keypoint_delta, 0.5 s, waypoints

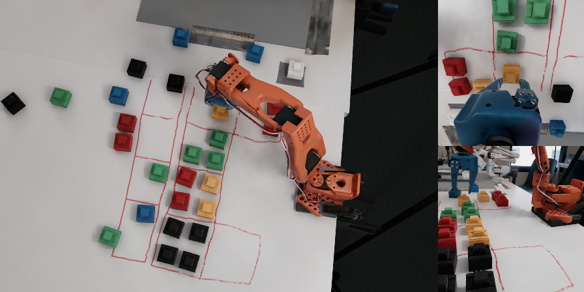R 4 851 343, 4 100 -1, -98 4 19, 27. Camera 896, 0 96 29, 100 0 0

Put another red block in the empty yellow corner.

R431481335497501507488497509
